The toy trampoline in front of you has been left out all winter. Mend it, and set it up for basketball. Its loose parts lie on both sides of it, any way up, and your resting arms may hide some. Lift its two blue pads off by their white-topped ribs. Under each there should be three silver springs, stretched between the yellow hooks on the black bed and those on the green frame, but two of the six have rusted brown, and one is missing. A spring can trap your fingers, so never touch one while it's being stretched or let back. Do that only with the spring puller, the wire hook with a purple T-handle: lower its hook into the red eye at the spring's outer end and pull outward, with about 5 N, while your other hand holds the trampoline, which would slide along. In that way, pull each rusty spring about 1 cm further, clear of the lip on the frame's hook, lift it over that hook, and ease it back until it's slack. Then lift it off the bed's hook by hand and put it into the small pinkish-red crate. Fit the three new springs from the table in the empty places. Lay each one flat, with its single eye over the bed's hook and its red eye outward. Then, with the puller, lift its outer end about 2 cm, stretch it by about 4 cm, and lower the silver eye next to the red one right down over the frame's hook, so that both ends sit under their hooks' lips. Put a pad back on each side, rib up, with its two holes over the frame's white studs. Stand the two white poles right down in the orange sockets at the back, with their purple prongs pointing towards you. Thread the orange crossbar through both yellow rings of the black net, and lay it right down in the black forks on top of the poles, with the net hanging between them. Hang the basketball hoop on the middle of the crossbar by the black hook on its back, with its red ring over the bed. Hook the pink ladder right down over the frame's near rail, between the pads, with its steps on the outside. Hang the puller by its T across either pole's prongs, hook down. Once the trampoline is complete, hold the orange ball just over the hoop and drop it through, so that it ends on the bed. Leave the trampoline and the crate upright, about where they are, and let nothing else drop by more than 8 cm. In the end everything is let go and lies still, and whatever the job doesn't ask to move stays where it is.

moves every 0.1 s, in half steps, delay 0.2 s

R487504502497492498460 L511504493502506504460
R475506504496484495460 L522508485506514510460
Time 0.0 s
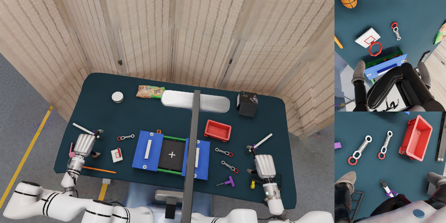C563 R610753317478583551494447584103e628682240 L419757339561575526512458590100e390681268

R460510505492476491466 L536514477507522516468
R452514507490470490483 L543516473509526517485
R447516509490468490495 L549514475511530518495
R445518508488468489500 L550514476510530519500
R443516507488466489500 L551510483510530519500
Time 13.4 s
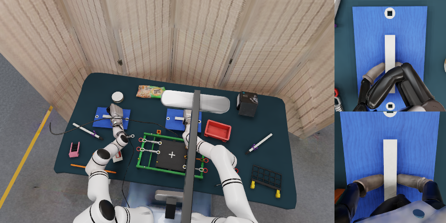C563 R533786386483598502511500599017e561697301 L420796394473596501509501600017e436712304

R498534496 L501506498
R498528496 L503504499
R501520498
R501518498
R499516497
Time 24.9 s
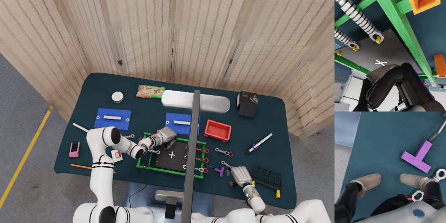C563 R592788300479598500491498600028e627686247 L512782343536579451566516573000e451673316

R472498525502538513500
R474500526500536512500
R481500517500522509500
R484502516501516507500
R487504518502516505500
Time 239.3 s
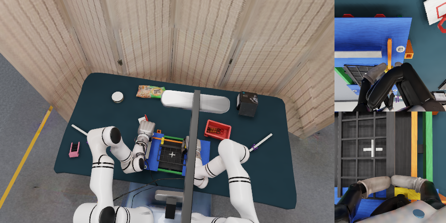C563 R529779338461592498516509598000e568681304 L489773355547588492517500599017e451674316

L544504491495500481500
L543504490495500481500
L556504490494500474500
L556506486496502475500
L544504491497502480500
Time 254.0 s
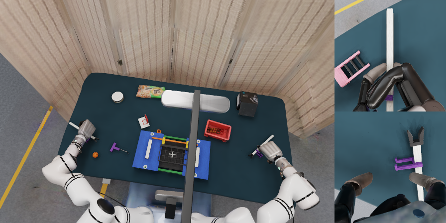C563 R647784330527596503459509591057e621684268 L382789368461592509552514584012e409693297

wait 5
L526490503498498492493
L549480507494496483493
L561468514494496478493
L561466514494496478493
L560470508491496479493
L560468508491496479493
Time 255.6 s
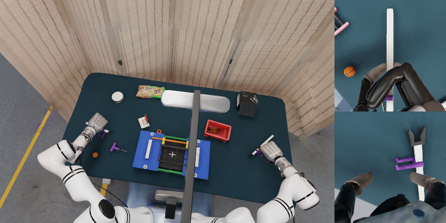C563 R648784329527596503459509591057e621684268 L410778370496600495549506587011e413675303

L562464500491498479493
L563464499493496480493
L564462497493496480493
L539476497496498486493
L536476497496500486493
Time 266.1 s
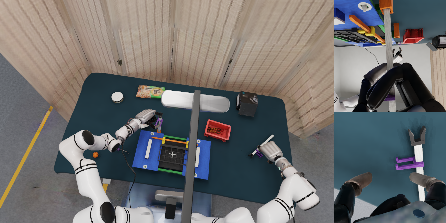C563 R648784329527596503459509591058e621684268 L498759367587543474531496595011e427675311

L503496502
L502496501
L502496501
L502496501
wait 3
L497496501
hold
hold
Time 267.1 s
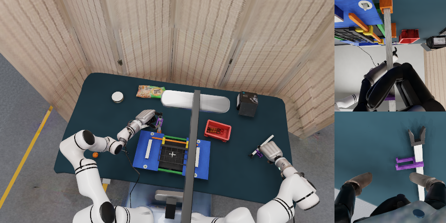C563 R648784329527596503459509591058e621684268 L498759367588542476528496596011e428675312

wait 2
L497502498
L498502496
L496500495
L495500497
L495504497
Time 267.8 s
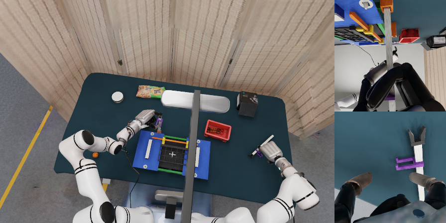C563 R648784329527596503459509591058e621684268 L497758367588541476528496596011e427675311

L497506498
L498508499
L499512497
L498514499
L498516499
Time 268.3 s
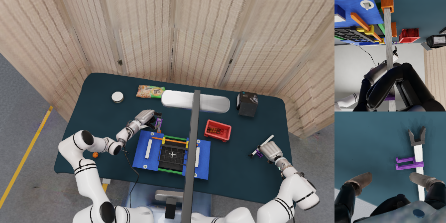C563 R648784329527596503459509591058e621684268 L497759367588541476528496596011e427675311

L497518498
L500500500500500500493
L500500500
hold
hold
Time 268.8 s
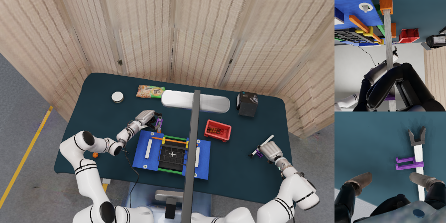C563 R648784329527596503459509591058e621684268 L497760367588541476528496596011e427676311

hold
L500504500
L500504500
L498508499
L498510499
L497514498
L498518496
L496522495
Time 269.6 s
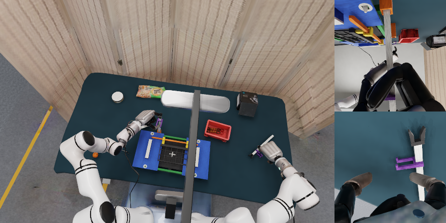C563 R648784329527596503459509591058e621684268 L497760367588541476528495596011e427677311

L500500500500500500493
L500500500
hold
hold
hold
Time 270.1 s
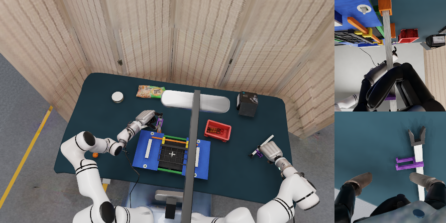C563 R648784329527596503459509591058e621684268 L498760367588540477528494596011e428678312

L498502499500496500493
L497502501498492499493
L496500500498488499493
L496498500497486501493
L498498499498492499493
hold
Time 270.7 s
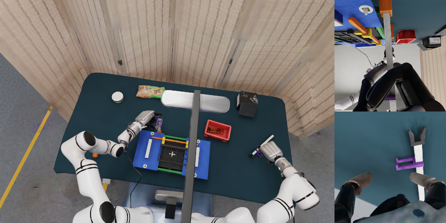C563 R648784329527596503459509591058e621684268 L497761367590541483521496598011e428678312

hold
hold
hold
hold
hold
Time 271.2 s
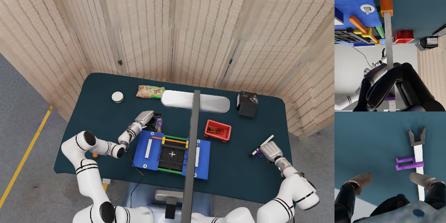C563 R648784329527596503459509591058e621684268 L497761367590540483520495598011e428678312

L500504500
L500508500500498500493
L500512500
L500512500
L500510500
L500512500
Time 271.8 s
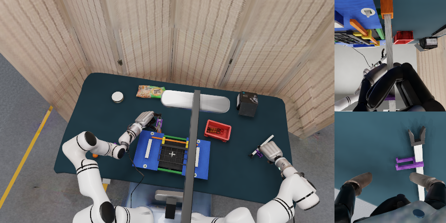C563 R648784329527596503459509591058e621684268 L497762367590540484519495598011e428679312

L500514500
L500500500
L500500500500500500493
hold
hold
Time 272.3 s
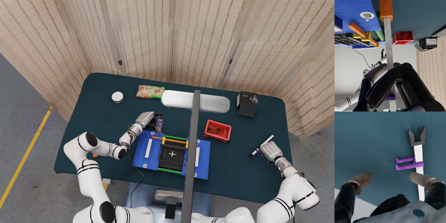C563 R648784329527596503459509591058e621684268 L497763367590540484519495598011e429681312

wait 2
L500502500
L498502499499500502493
L498506499
L497508498496502502493
L497512498
L497516498
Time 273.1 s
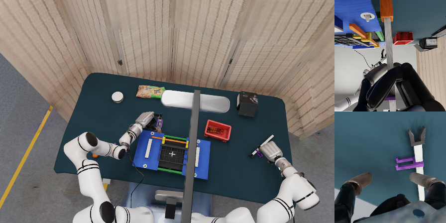C563 R648784329527596503459509591058e621684268 L497764368590540484520495598011e429681312

L495520497
L500500500500500500493
L500500500
hold
hold
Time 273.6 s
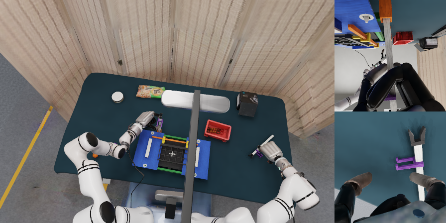C563 R648784329527596503459509591058e621684268 L498764368590540484520495598011e429682312

hold
L497500498500500500514
L492500498500500500510
L489496499500500500521
L488494500500500500517
L485486503500500500510
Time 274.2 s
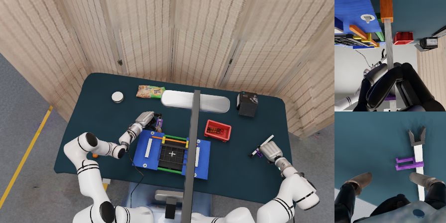C563 R648784329527596503459509591058e621684268 L497764368590539483520495598019e428681312

L480480503
L472470505
L466466504
L468470505
L475476504
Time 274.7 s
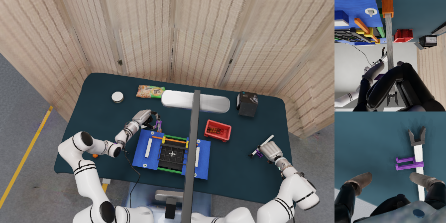C563 R648784329527596503459509591058e621684268 L491757369591539483520495598026e425675310

L486470501502500501536
L493462501502500501536
L491458495500496500518
L485458489501490498505
L467478477502478497500
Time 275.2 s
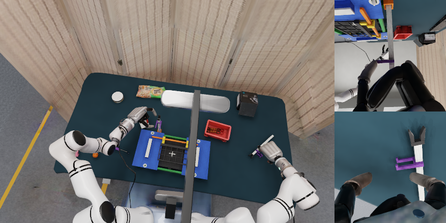C563 R648784329527596503459509591058e621684268 L488750368590540484519495598057e421669308

L454496467500470496500
L443516459497466494500
L440518459498466495500
L458518469498474495500
L457518471498476495500
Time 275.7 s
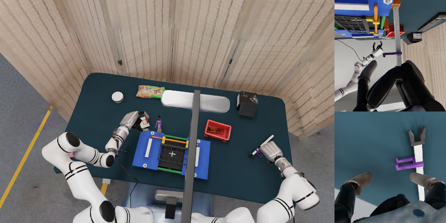C563 R648784329527596503459509591058e621684268 L477749360593537506496495600057e417669306

L449518464499472497500
L454520467498474496500
L453518469498474496500
L444520466498472496500
L447520468498474496500
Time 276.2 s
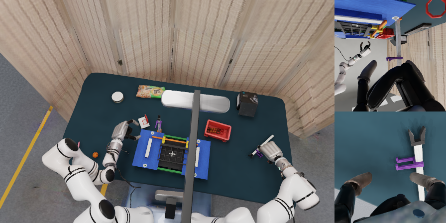C563 R648784329527596503459509591058e621684268 L466753353590534526474496596057e413680303

L447520468498476499500
L444518466497474498500
L444520466498474496500
L443520468498474496500
L438520467497474498500
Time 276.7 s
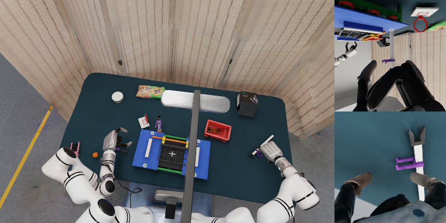C563 R648784329527596503459509591058e621684268 L452758345583532545453499588057e408690297

L437518469498474499500
L436520466497474501500
L435520465496474500500
L434518467497474498500e472518452
L458510481498484499500e478512462
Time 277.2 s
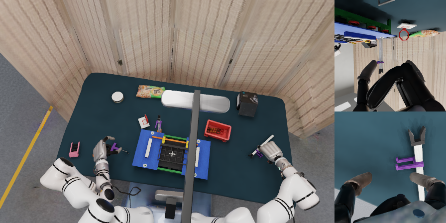C563 R648784329527596503459509591058e621684268 L437763337571533562434502575057e404698290

L460510482498484499500
L447512477498480499500
L431518468497474501500
L458510481499484502500e486512464
R495498504505498496464 L461510480497484501500e485510462
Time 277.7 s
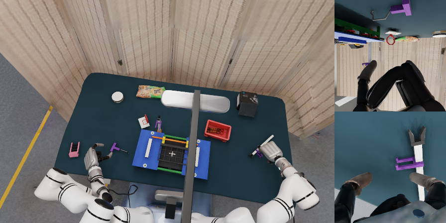C563 R648784329527596503459509591058e621684268 L423766331560534573422504562057e399700281

R492498507507494492464 L448512475498476499500
R491496508507496495488 L434516467496472502500
R490494510511494493500 L434516467496474502500
R483496509513490489500 L434516467496472502500
R482498508513490489500 L437514469496474502500e489506459
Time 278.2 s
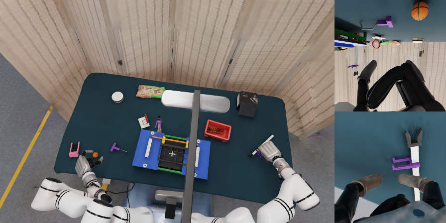C563 R646784331533594510455507589023e621685267 L411770324545536582412505547058e396702272

R477502508515490490500 L440514468497474501500e492508457
R477504508516488488500 L437514465497472501500
R477506503512490491500 L445514467496474502500
R480508507512490491500 L447514468498474503500
R480510512514488487500 L442514465498470503500
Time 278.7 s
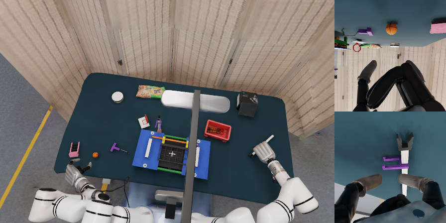C563 R641784333542587525446502584023e621689265 L395773316524539589403504525058e395704265

R481512510510490490500 L449512469496474502500
R487510507506494494500 L457508471498478503500
R493506508505496496500 L462508474498480503500e502512476
R494506506505498496500 L465508476498482503500e502512476
R493506505504498498500 L471506482499484502500
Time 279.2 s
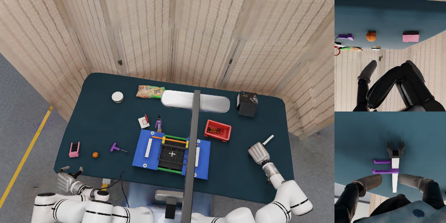C563 R638787335547581535440501580023e620695264 L383776308503542591400501503058e395706261

R495504504 L481506485497488501500
L485504489499492502500
L485504489499492502500
L485504489499492502500
L487502490500492500500
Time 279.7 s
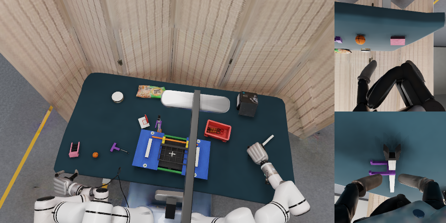C563 R637788336548580536440500580023e620697264 L378778306495543590400501494058e395707258

L488502489500494500500
L487502490499494502500
L489502491499494502500
L494500494
hold
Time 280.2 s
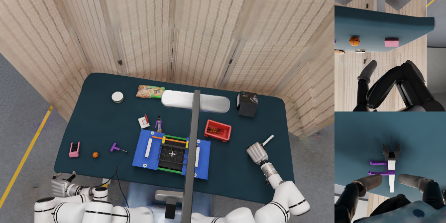C563 R637787336548580536439500580023e620698264 L376778304490543590401500489058e396708258

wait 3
R502510501501498498500
R503520502
R502530501
R503534502
R503534502
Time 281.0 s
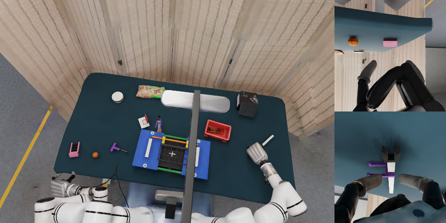C563 R638790337548580537439499579023e618702263 L375778303490543590401500488058e396708258

R503530502
R502522501
R503516499
R501510498498500499492
R501504498498500499492
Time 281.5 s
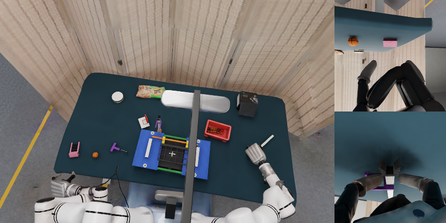C563 R639796338547580538439499579023e614710262 L375778303490543590401500488058e396708258

hold
hold
hold
hold
R501500498500500500484
R501500498500500500484
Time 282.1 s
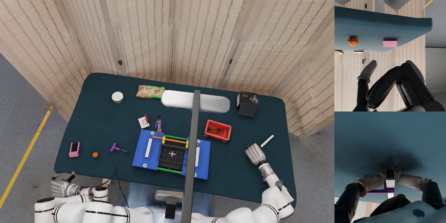C563 R639797337548580537439500579018e613711262 L375778303490543590401500488058e396708258

R500500500500500500493
R500500500500500500493
R500500500500500500493
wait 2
R500488500
R500474500
R502458504
R502450505
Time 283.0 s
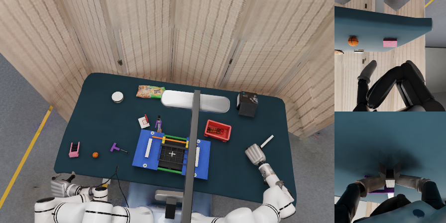C563 R638794337548580536439501579011e616706263 L375778303490543590401500488058e396708258

R502454505
R502460505
R500476504
R498490503
R498498503
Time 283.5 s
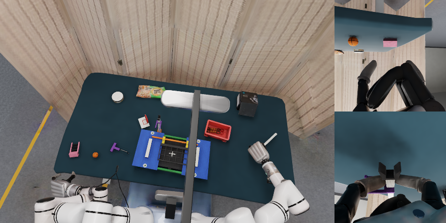C563 R639786337548580536439501579011e620697265 L375778303490543590401500488058e396708258

hold
hold
R496498502
hold
hold
hold
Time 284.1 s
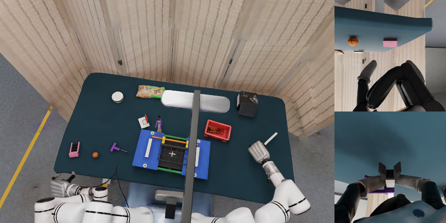C563 R639786337548580537439500579011e620695265 L375778303490543590401500488058e396708258

hold
R489486507498504508493
R480470514498508515493
R472452525498512524493
R465444526495514529493
R455436530494514531493
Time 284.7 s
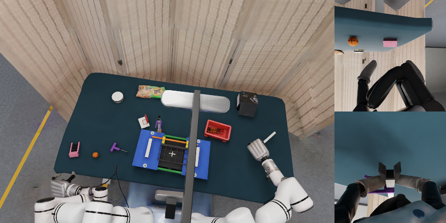C563 R633779340538587532444493583011e620686268 L375778303490543590401500488058e396708258

R452438528493516533493
R445438524494516531493
R440438521494514531493
R430440518495514534493
R427442516493514533493
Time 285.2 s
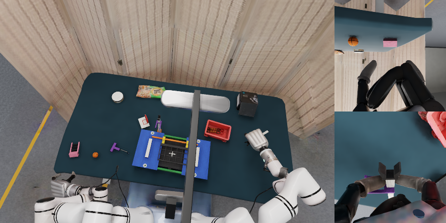C563 R617763347513596524460483590011e619669271 L375778303490543590401500488058e396708258

R420444512492514535493
R418444511493514533493
R424454508493512528493
R433464506493510524493
R440468505494510522493
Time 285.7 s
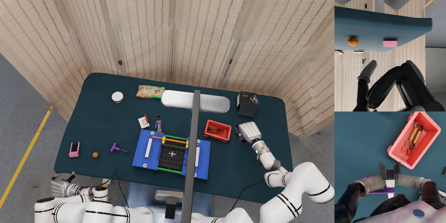C563 R598751349489598518475479595011e615657272 L375778303490543590401500488058e396708258

R438470504494510522493e493480496
R436470503493510524493e492482498
R439472502493510524493
R437474506493510524493
R434474507493510524493
